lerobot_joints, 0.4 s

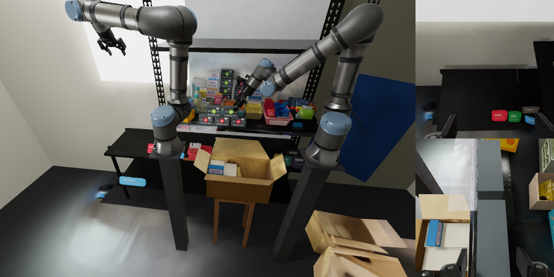R joints -26 -96 -129 -18 102 -22, 305 39 129, 2 49 -87, 100 -3 0, 60. L joints -16 -83 -91 -89 62 73, 382 770 412, 48 -3 -88, -3 -100 2, 87. Camera -798 95 629, 83 9 -56, 10 -99 0
{"right_j1.pos": -26.2, "right_j2.pos": -95.7, "right_j3.pos": -129.3, "right_j4.pos": -17.6, "right_j5.pos": 101.7, "right_j6.pos": -22.3, "right_grip.pos": 69, "left_j1.pos": -16.5, "left_j2.pos": -82.7, "left_j3.pos": -91.0, "left_j4.pos": -89.3, "left_j5.pos": 62.1, "left_j6.pos": 72.6, "left_grip.pos": 99}

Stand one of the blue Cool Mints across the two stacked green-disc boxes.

{"right_j1.pos": -35.6, "right_j2.pos": -77.3, "right_j3.pos": -147.0, "right_j4.pos": -15.6, "right_j5.pos": 106.1, "right_j6.pos": -23.7, "right_grip.pos": 69, "left_j1.pos": -16.3, "left_j2.pos": -82.1, "left_j3.pos": -91.6, "left_j4.pos": -89.5, "left_j5.pos": 62.2, "left_j6.pos": 72.9, "left_grip.pos": 97}
